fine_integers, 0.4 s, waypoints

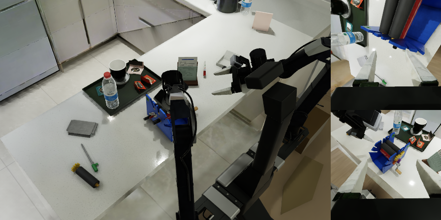R 284 -119 278, 71 59 -38, 65 -76 4, 98. L 392 68 195, 51 -19 -84, -85 -22 -47, 56. Camera -235 649 1148, 48 -45 -75, -69 -73 0
28422,-11889,27763,-21914,-8368,-14954,9798,39236,6798,19533,-21756,18243,-7936,5608

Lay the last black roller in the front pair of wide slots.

32461,-14818,27089,-22061,-4908,-12746,9900,40258,18050,17133,-26351,13595,-7291,5722
